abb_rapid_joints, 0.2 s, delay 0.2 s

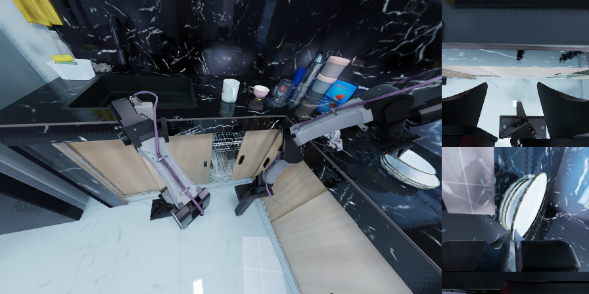R joints -116 92 142 -90 -17 -103, -133 -537 82, -6 -78 -62, -6 -62 78, 6. L joints 33 46 74 -66 26 19, 193 280 -68, 83 2 -56, 2 -100 1, 87. Camera -260 122 335, 65 -23 -72, -22 -97 11
T_ROB_R: MoveAbsJ [-116.0,92.3,142.2,-90.5,-16.7,-102.9], vmax, fine, tool0;
T_ROB_R: g_MoveTo 6.1;
T_ROB_L: MoveAbsJ [33.0,46.3,73.7,-66.0,26.1,19.1], vmax, fine, tool0;
T_ROB_L: g_MoveTo 87.0;

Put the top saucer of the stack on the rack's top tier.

T_ROB_R: MoveAbsJ [-89.9,85.9,147.8,-93.4,-2.9,-90.6], vmax, fine, tool0;
T_ROB_R: g_MoveTo 0.0;
